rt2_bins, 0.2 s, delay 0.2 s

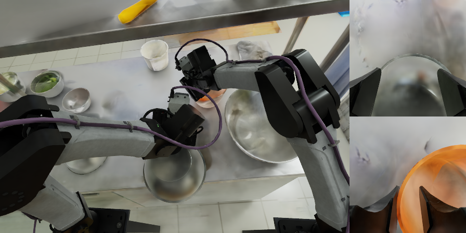R 480 10 84, 49 39 -78, 70 -71 7, 30. L 289 78 124, 72 5 -69, -7 -99 -14, 87. Camera -5 -8 708, 51 13 -85, 6 -99 -12

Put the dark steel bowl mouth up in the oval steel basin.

0 124 124 145 129 128 127 166 100 108 120 168 107 97 0
